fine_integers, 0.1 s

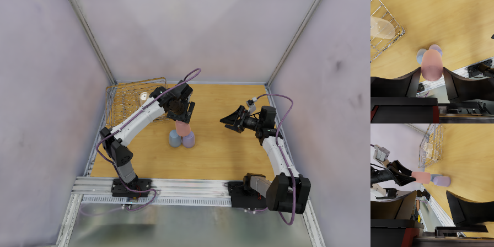R 275 -174 224, 53 80 -30, 18 -45 -87, 85. L 277 45 239, 38 -23 -90, -33 -94 10, 62. Camera -170 16 945, 52 1 -86, 3 -100 0
27514,-17378,22423,-19249,1646,-6787,8489,27701,4458,23945,28609,-4578,6290,6178

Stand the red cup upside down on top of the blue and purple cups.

27233,-17745,22552,-19456,1780,-6721,8570,27860,4267,22890,29518,-4757,6403,2062
